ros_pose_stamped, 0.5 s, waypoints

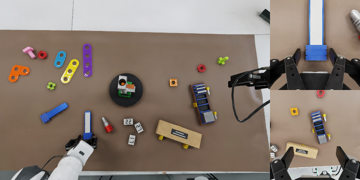R 544 -358 333, 0 1 -100, -8 -100 -1, 88. L 327 249 17, 34 5 -94, 6 -100 -3, 68. Camera 459 9 765, 16 -2 -99, 0 -100 2
right_pose: {position: {x: 0.5439, y: -0.3577, z: 0.3326}, orientation: {x: -0.999, y: 0.041, z: 0.002, w: 0.004}}
right_gripper: {position: 0.0876}
left_pose: {position: {x: 0.3267, y: 0.2493, z: 0.0170}, orientation: {x: -0.984, y: -0.025, z: -0.173, w: 0.019}}
left_gripper: {position: 0.0675}

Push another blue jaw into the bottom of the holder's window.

left_pose: {position: {x: 0.3283, y: 0.2469, z: 0.0172}, orientation: {x: -0.985, y: -0.016, z: -0.170, w: 0.020}}
left_gripper: {position: 0.0682}
